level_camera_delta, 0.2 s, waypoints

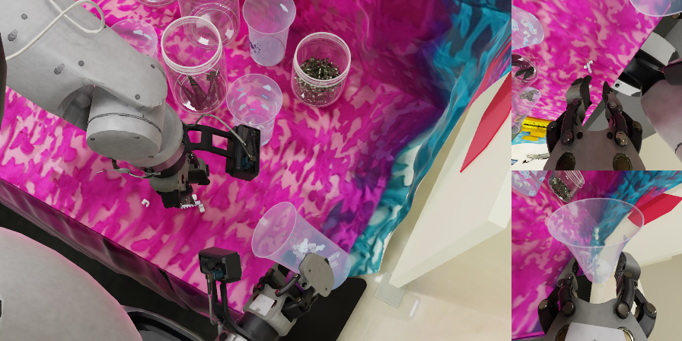R 73 831 147, 57 12 81, 55 -79 -27, 69. L -98 810 242, 16 98 -9, -2 -8 -100, 18. Camera 946, 0 95 32, 100 0 0

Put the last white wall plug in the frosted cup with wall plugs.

R500500500500500500460 L473553509505483514501
